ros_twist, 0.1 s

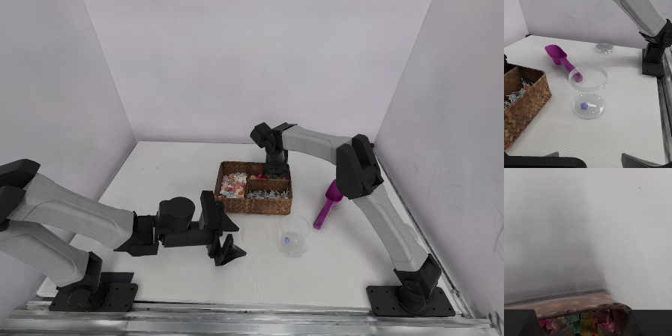R 429 -94 37, 51 -17 -84, -16 -98 10, 27. L 112 38 99, 28 -90 -33, -96 -29 -1, 73. Camera -250 2 678, 75 0 -66, 1 -100 1

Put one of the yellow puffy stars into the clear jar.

right_twist: {linear: {x: -0.008, y: -0.009, z: -0.026}, angular: {x: -0.07, y: 0.11, z: -0.01}}
right_gripper: {position: 0.024}
left_twist: {linear: {x: 0.000, y: 0.000, z: 0.000}, angular: {x: 0.00, y: 0.00, z: 0.00}}
left_gripper: {position: 0.073}
